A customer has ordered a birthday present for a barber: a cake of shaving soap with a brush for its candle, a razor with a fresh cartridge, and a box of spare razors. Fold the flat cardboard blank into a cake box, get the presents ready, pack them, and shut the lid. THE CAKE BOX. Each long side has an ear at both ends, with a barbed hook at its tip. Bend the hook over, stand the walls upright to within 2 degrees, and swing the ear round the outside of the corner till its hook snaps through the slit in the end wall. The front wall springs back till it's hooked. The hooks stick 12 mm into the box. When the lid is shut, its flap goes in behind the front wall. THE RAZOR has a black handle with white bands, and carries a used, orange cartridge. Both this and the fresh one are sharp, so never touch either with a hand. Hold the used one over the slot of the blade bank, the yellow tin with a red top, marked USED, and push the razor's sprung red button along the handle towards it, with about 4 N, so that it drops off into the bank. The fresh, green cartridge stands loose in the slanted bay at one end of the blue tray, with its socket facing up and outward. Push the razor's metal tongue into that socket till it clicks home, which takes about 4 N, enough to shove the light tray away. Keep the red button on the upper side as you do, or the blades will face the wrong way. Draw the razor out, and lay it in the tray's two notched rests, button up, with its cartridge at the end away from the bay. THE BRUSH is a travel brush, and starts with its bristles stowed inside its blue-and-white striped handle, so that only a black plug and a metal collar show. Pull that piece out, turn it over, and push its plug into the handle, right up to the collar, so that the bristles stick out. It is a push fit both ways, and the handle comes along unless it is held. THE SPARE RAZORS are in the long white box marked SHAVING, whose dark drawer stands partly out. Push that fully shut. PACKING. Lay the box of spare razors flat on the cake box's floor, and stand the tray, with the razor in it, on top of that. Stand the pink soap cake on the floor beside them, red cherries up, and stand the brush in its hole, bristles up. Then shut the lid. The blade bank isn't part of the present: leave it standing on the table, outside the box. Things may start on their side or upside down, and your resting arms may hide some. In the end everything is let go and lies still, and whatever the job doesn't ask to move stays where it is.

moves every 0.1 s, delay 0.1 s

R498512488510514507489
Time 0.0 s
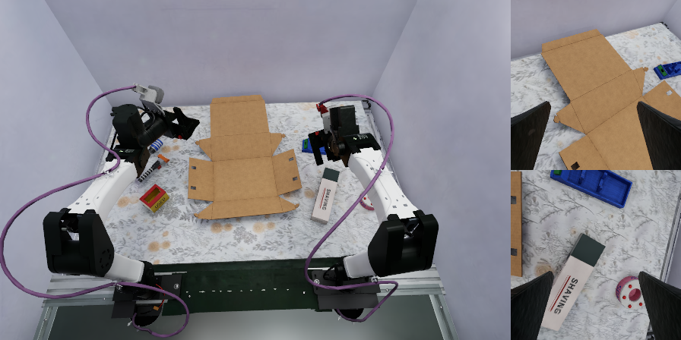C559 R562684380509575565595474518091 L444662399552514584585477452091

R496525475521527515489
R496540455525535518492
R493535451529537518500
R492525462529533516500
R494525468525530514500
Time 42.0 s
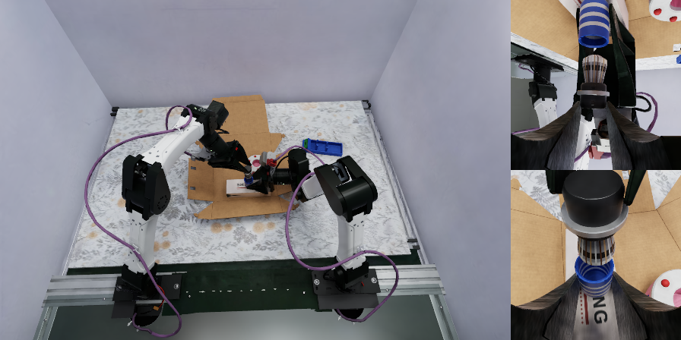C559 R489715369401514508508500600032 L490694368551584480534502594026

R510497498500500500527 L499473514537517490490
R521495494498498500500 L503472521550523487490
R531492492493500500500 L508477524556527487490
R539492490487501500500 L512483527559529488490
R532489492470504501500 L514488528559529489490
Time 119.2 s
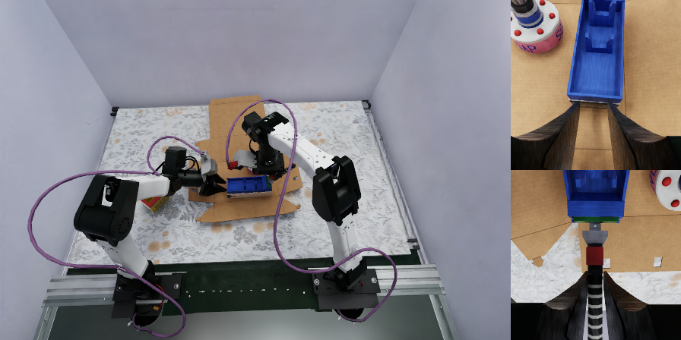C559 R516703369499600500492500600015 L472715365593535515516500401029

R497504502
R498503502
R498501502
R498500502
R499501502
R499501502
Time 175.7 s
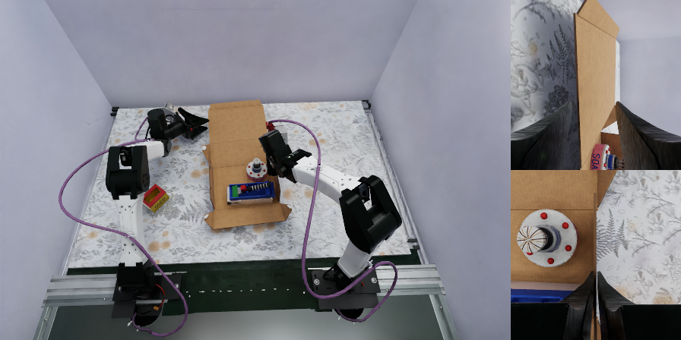C559 R515707380494574567599497512002 L448711436567521571531405500045

L499502501
hold
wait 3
L507502509
L514505516499499500500
L521506524
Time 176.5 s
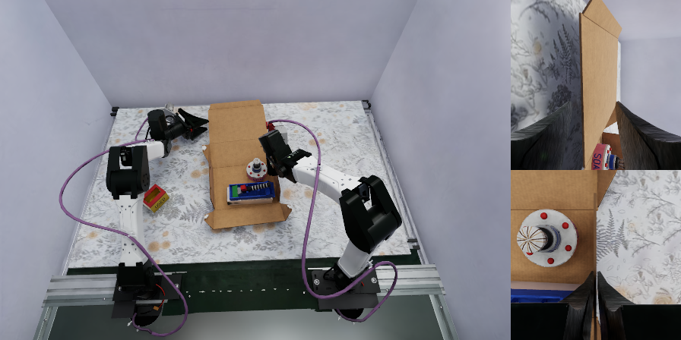C559 R515707380494574567599497512002 L447712436567521571530405500045

L525505526
L525491514503502502500
L521477502507506504500
L514466491512509506500
L509456486517512508500
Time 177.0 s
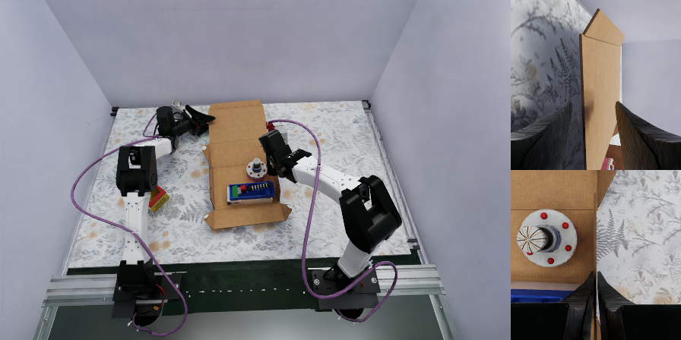C559 R515707380494574567599497512002 L453715442568521570531405499045

L508446481521513509500
L508438477524514510500
L508439473525513510500
L509441470525514510500
L509442467526514511500
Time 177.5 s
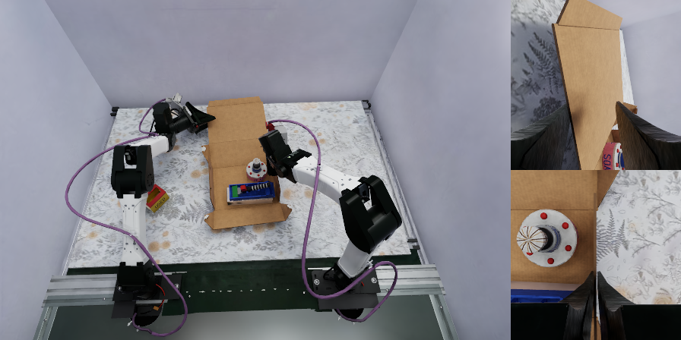C559 R515707380494574567599497513002 L454707437573518566539410481046

L511441465527514511500
L512442461528515511500
L514445459528515510500
L515450457527516511500
L516454455527517511500
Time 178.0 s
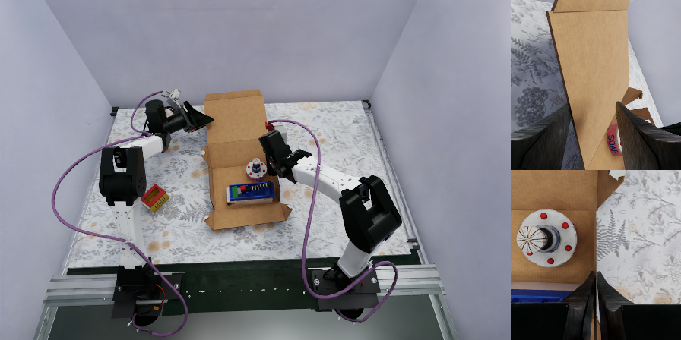C559 R515707380494574567599497513002 L454696427577515562548423459046

L516460453525518513500
L517465450523518514500
L518469448521519515500
L518474446519519515500
L518478449516517514500
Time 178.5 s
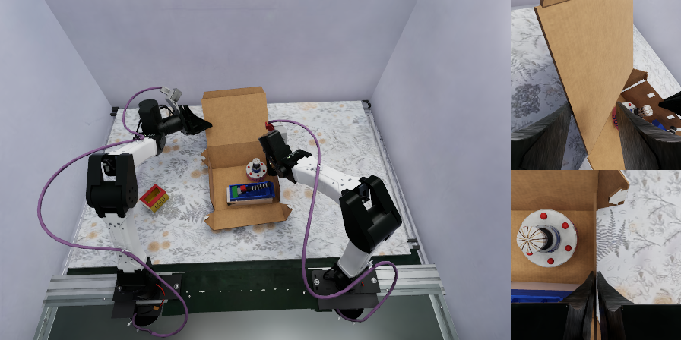C559 R515707380493574567599497513002 L455688415582515556553443437046

L519481452514516512500
L519482456514514510500
L519482459514514508500
L518481462520512506500
L517479464524510504500
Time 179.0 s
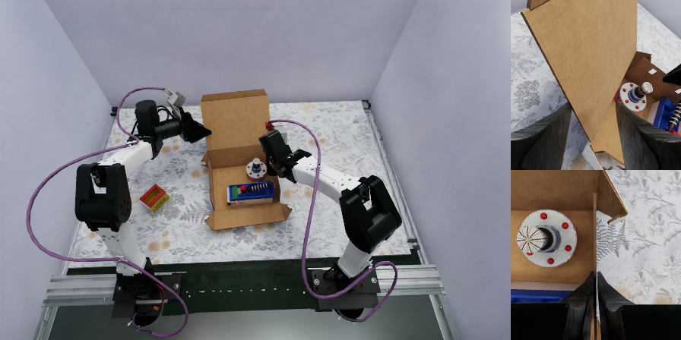C559 R515707380493574567599497513002 L456684405583519552555463425046

L515485462524509503500
L514491462521508502500
L514492470515507501500
L514492478510507501500
L509492493506507500500
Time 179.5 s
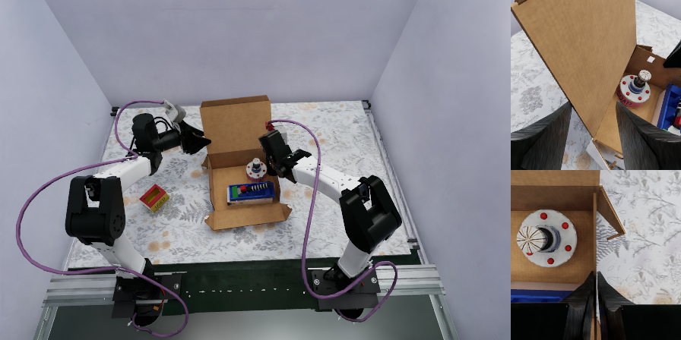C559 R515707380493574567599497513002 L457683396584513552554483418046

L504493501504506500500
L504493501504506500500
L505493501503506500500
L505492500503505500500
L505491499503504500500
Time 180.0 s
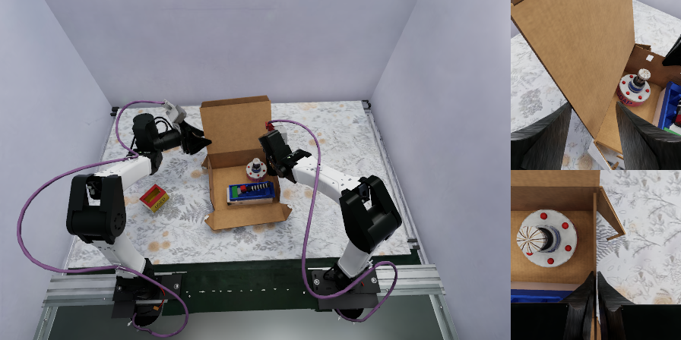C559 R515707380494574567599497513002 L458683396586512550552484416046

L504491499503504500500
L504491499503503500500
L504492499503503500500
L503492499503502500500
L503493499503502500500
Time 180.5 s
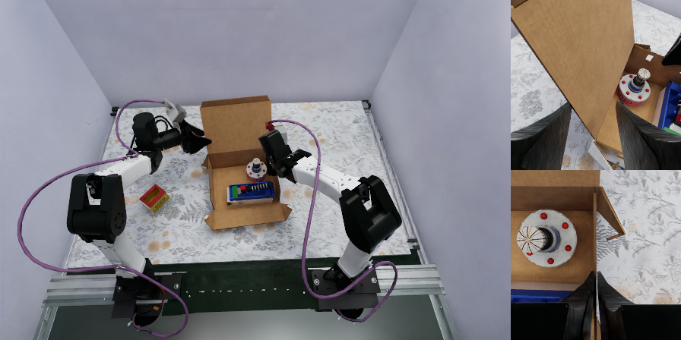C559 R515707380494574567599497513002 L458683396586512549551484415046

L503493498503502500500
L502494498
L502495498
L502496498
L502496498
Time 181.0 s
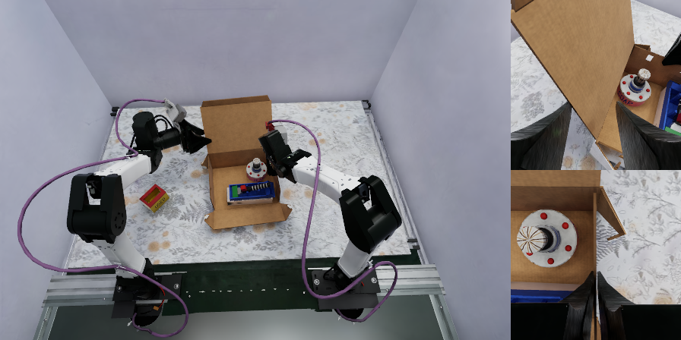C559 R515707380494574567599497513002 L458682397587512549550486415046

L502496498
L502496498
L502496498
L502496498
L502496498
L502496498
L501496499
L501497499
L501497499
L501497499
L501498499
L501498500
hold
